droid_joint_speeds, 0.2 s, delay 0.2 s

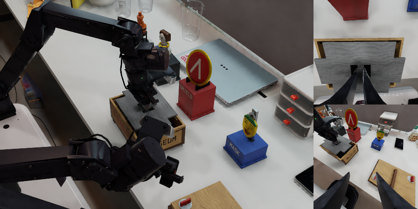R joints -29 36 40 -49 -43 -35, 222 -283 200, 76 36 -53, 43 -90 0, 59. L joints -47 127 121 -74 -8 -40, 341 -24 113, 19 -2 -98, -11 -99 0, 14. Camera -118 -784 890, 41 63 -66, 84 -55 0

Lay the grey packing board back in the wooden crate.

[0.00, 0.00, 0.00, 0.00, 0.00, 0.00, 0.30, 0.00, 0.00, 0.00, 0.00, 0.00, 0.00, 1.00]
